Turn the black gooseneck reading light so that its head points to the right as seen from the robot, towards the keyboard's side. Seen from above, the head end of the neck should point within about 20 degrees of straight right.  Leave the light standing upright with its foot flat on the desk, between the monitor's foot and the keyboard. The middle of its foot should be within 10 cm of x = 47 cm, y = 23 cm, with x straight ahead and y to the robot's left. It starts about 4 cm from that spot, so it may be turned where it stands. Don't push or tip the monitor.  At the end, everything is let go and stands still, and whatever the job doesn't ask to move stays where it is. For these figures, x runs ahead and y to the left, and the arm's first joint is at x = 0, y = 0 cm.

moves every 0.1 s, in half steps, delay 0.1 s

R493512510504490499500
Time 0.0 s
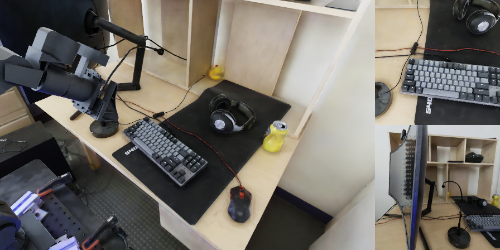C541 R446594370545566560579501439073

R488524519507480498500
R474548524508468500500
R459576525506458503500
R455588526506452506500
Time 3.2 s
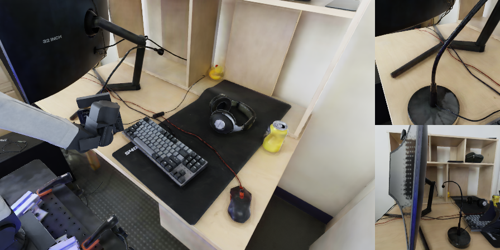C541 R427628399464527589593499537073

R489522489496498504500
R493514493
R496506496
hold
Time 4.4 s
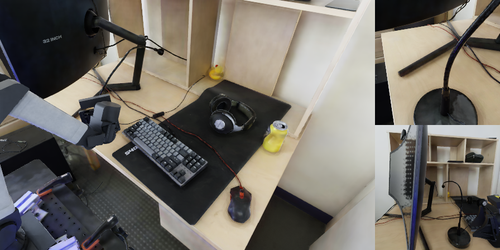C541 R419635408453527584588502548065

R487492560504492501494
R487494557504492501495
R489494551504492501500
R495488540504496501500
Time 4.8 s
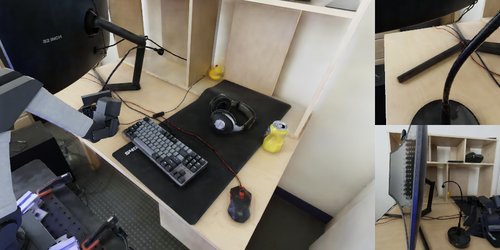C541 R417637414449527582585503552058

R495486537506496500493
R495488534506496500493
R496488535506496500500
R496490533504496501500
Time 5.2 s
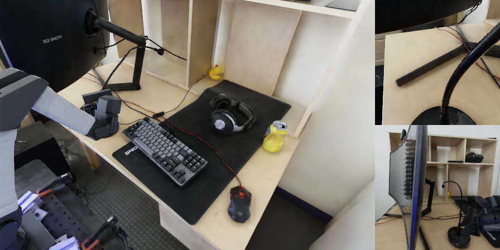C541 R415638418447526581584502554049

R496490533504494501500
R493488533504494501500
R495488528504496501500
R498486523
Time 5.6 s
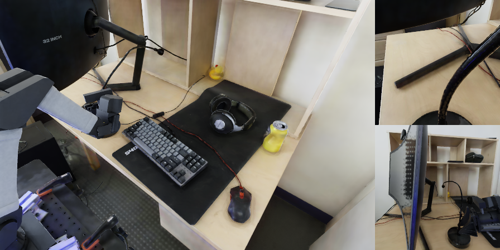C541 R414639420445525580583502556050

R502486518
R503484520
R505484518
R505484518
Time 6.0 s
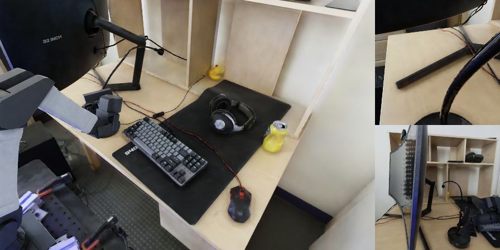C541 R414638421445525579582502557050

R502488513
R499494507
hold
hold
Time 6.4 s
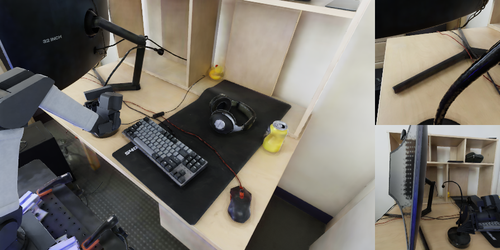C541 R414637423444524580582502557050

hold
hold
R501500501501500499460
R501500501500500500460
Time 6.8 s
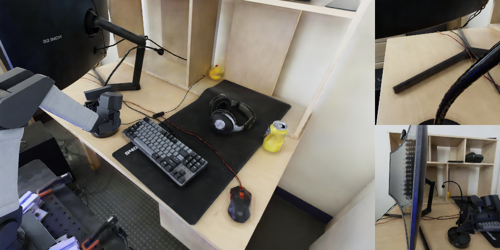C541 R414637423444524580582502557037

R501500501500500500463
R500500500500500500485
R503500500500500500488
R503500500500500500488
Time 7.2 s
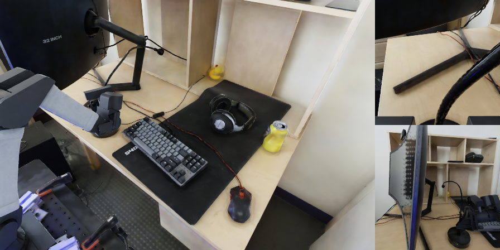C541 R414637423444524580582502557012

R503500500500500500488
R503498503500510500490
R506496506500520500490
R509496508500536500490
R511496505499548499490
R513496504494556500490
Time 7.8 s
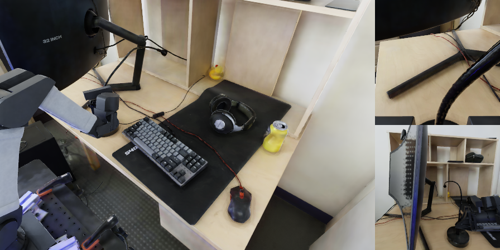C541 R414637425452521585587501548012

R517496503494562500490
R524498501496566501490
R530498498494568503490
R532498495494570503490
